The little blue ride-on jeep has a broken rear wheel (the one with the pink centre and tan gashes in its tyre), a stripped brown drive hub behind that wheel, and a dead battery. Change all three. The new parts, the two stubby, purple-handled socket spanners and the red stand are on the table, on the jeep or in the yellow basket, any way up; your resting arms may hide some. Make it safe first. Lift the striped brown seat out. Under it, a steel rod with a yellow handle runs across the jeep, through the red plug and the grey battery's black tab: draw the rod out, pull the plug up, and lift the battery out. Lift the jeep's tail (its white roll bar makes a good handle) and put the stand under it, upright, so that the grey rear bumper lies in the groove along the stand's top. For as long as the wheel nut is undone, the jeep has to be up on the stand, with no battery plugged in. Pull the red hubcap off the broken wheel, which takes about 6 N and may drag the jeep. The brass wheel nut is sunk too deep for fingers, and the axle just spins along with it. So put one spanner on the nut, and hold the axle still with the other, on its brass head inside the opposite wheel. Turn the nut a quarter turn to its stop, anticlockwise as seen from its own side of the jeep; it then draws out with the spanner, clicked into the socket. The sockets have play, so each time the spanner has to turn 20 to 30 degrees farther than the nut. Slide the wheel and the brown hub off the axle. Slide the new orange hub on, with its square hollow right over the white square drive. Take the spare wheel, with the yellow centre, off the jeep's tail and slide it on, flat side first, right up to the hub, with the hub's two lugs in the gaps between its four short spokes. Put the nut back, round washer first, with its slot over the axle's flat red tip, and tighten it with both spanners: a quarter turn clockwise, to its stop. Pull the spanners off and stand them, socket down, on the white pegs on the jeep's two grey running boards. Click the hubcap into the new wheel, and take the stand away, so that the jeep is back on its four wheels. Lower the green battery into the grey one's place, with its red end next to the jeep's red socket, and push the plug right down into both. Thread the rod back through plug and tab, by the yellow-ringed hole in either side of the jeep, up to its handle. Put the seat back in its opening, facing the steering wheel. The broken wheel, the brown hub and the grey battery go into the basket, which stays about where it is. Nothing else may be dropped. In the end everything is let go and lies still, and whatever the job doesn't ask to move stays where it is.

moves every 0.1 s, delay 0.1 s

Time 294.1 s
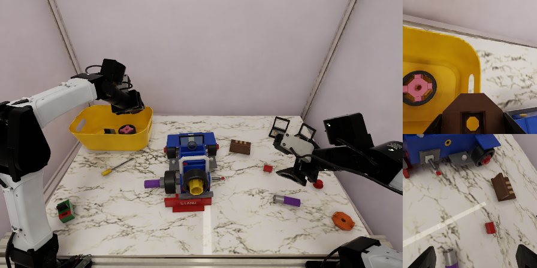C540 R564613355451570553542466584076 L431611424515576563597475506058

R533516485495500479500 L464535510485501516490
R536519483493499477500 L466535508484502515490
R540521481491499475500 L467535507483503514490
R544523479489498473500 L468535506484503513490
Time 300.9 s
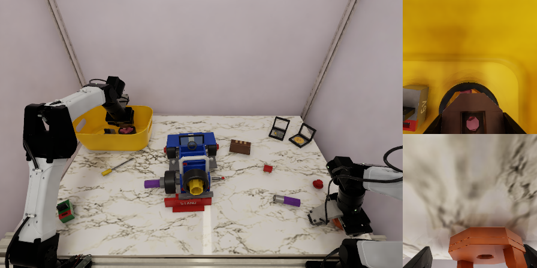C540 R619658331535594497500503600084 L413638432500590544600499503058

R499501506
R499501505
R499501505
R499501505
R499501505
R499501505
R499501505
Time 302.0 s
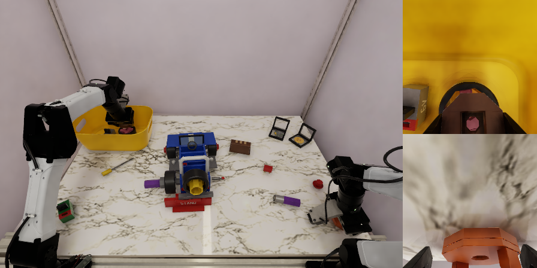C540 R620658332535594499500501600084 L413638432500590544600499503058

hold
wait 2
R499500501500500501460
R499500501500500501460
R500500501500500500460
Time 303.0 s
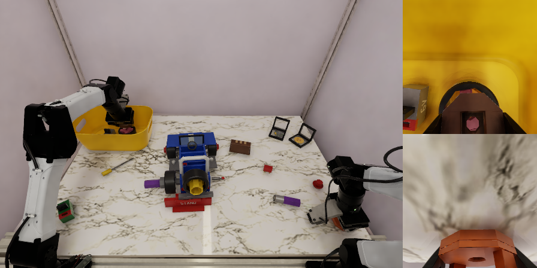C540 R619658332534594499500501600058 L413638432500590544600499503058

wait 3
R498485502501501501490 L499500500500500500514
R497470503503501502490 L500500500500500500512
R497469504503501502490 L500500500500500500512
R492458507507502505490 L501489494
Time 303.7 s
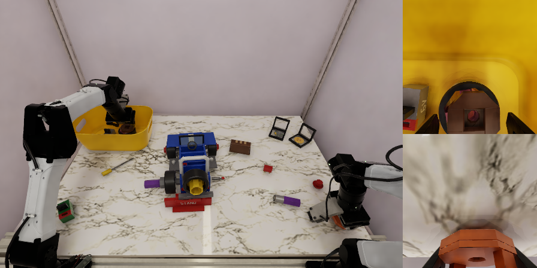C540 R619653335533594502500498600058 L413638432500590544600499503070

R486453507508503509490 L500477489
R481449509510504512490 L500472486
R479450511512504514490 L500464486
R477456508511504515490 L500457487503500500500
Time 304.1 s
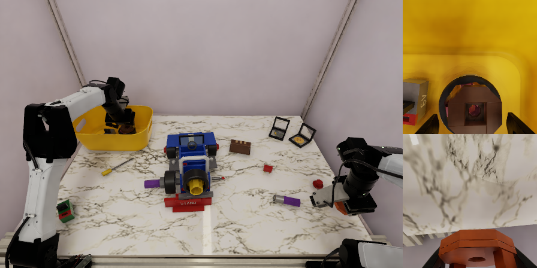C540 R615639340525596513501487599058 L413638429499592540600499503070

R475460508510503516490 L500456489504500500500
R473459510510503516490 L500459491505500500500
R472458513511502516490 L501462493505500499500
R478469509509502512490 L501466496505500499500
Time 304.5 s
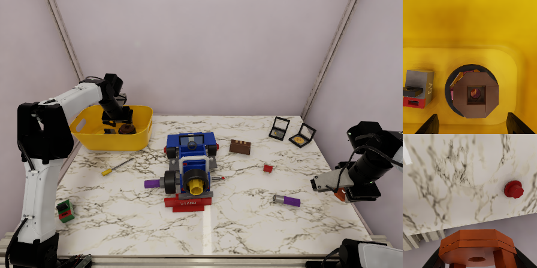C540 R610627343512597521504478597058 L413633426499592540600500504070

R476471510509501513490 L502469497505500499500
R473470511509499514490 L502471498505500499500
R468462516511498516490 L502469499506500499500
R464459520512497517490 L502469500506500499500
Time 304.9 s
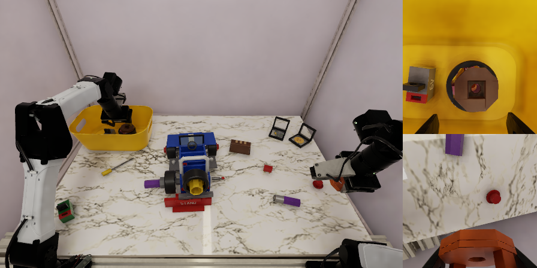C540 R604618347502596529506471595058 L412632425499592539600500504070

R461462521511496517490 L502469500506500499500
R461466519510495517490 L502469501506500499500
R459468520510494518490 L502469502507500499500
R458469521510493519490 L502469502507500499500
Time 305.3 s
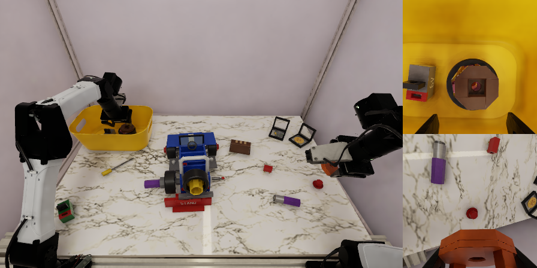C540 R594609352487592537504463593058 L412632424499593538600500504070

R458471522511492518490 L503469503507501499500
R455473525512491519490 L503469503507501499500
R451475527512490519490 L502469503507501499500
R454476526512491519490 L502469503507501499500
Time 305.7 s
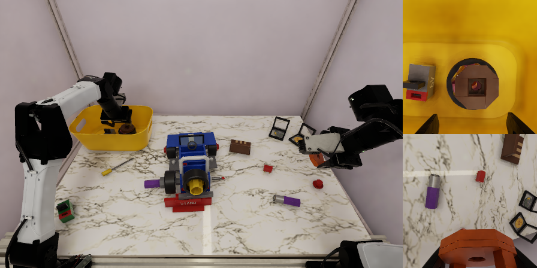C540 R584606357472587539501459591058 L412632424499593538600500504070

R451479527512490519490 L503469503507501499500
R450482527513489520490 L503469503507501499500
R453485523511490518490 L503469503507501499500
R453495521509489519490 L503469503507501499500
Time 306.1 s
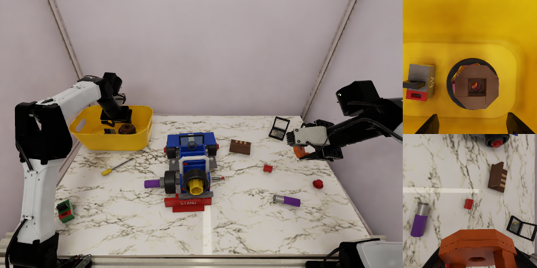C540 R572603363456579542498452588058 L412632424499593538600500504070

R452503519508489520490 L503469503507501499500
R460502515507491517490 L502470503507501499500
R459504514508490517490 L502477502506500499500
R458503514509490518490 L502489501
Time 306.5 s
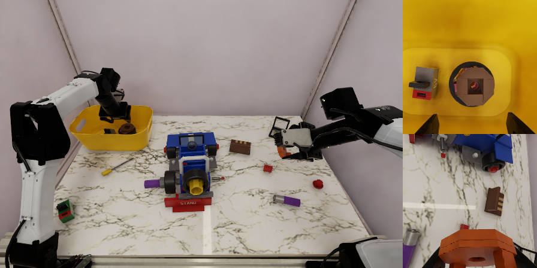C540 R563608366445574539496451587058 L413626425499591542600499504070

R456510512509489519490
R456514510508488519490 L501506501
R459512510508488520490 L502507501
R461509509509489520490 L502507501
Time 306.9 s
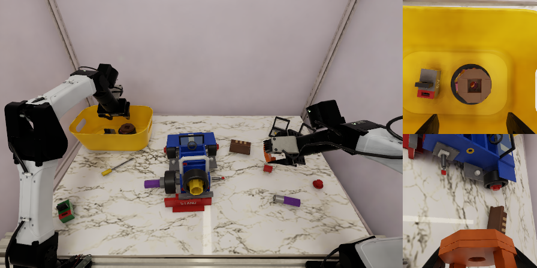C540 R554616368433566535494448585058 L413623425499589545600499504070

R464508507509489519490 L501507501
R465508505509489519490 L501507501
R467507503509489518490 L501507501
R469508502509489518490 L501507501
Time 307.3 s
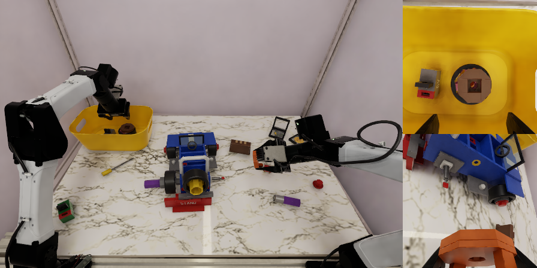C540 R545627369422555530494445583058 L413623425499589545600499504070

R471507500509488517490 L501507501
R472506499509488517490 L501507501
R473506498508488516490 L501507501
R474506496508488516490 L501507501
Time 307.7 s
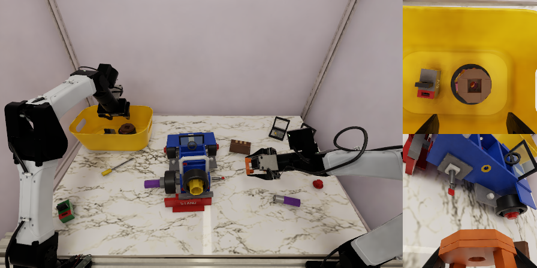C540 R540636370415546525493443582058 L413623425499589545600499504070

R476506495508489515490 L501506501
R477506494508489515490 L501507501
R482497494507491512490 L501507501
R483495494507491512490 L501507500
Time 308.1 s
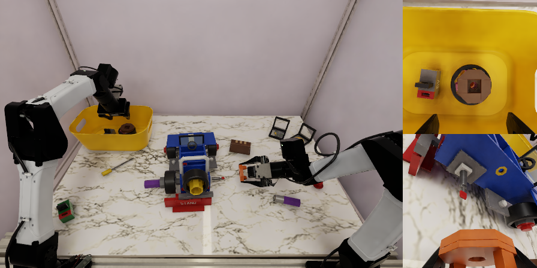C540 R536644369410539520492441580058 L413623425499589545600499504070

R485493494507491511490 L501507500
R486496493505492510490 L501507500
R486499490503492508490 L501507500
R486496490503493508490 L501507500
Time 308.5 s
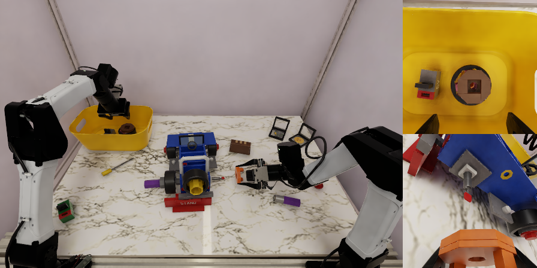C540 R534646369408534518492438578058 L413623425499589545600499504070

R486494491503493508490 L501507500
R486494491502494507490 L501507500
R486493491502495506490 L501507500
R486491491502496505490 L501507500
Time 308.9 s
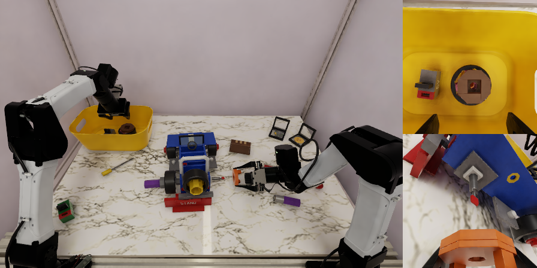C540 R531648368406531515491436577058 L413623425499589545600499504070

R487491492502496505490 L501507500
R489492493501497504490 L501507500
R491493494500498504490 L501506499
R492492494500498503490 L500505500
